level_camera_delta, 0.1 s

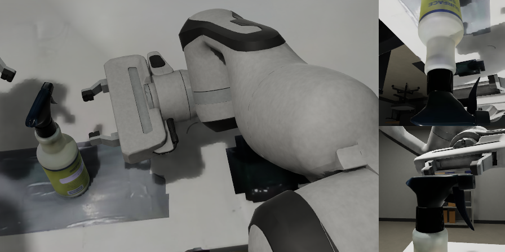R -185 674 494, -97 0 -25, -25 -1 97, 78. L -315 593 478, 85 49 -19, 23 -2 97, 69. Camera 856, -3 82 57, 100 4 0

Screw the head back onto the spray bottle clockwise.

R504496493499501500499 L500500503498498502502
